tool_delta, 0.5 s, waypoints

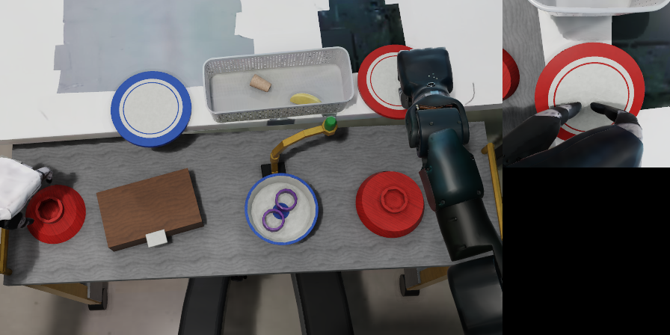R 258 991 441, -1 99 15, -5 -15 99, 11, tips -3 98 167, -4 136 176, -13 98 123, -34 102 116, -48 104 110. L -360 1012 237, -3 100 -6, 47 7 88, 65, tips 1 107 135, 1 197 135, 10 127 91, 27 127 89, 49 130 87. Camera 1004, 0 96 28, 100 0 0

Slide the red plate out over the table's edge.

R489481503503498502498t500500500i500500500 L500500500500500500504t500500500i500499500
